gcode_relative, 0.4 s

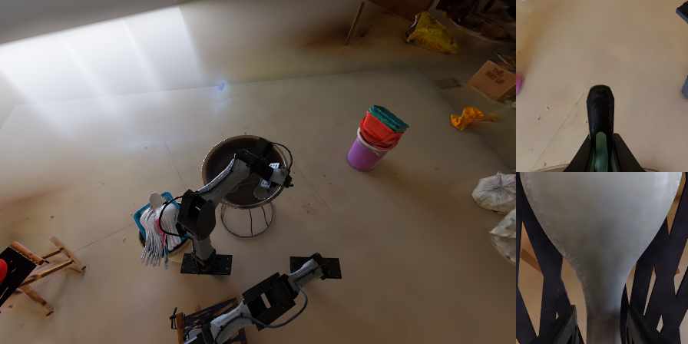R -237 169 303, -7 12 -99, 95 32 -3, 33. L 279 -93 593, -13 -77 -62, -88 38 -28, 11. Camera -133 8 1352, 52 2 -85, 3 -100 0

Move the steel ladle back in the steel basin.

T1 G91 G1 X3.4 Y-6.7 Z42.0 A-0.4 B0.1 C0.1 S51.5
T2 G91 G1 X12.2 Y0.6 Z20.6 A0.9 B1.1 C3.3 S0.0
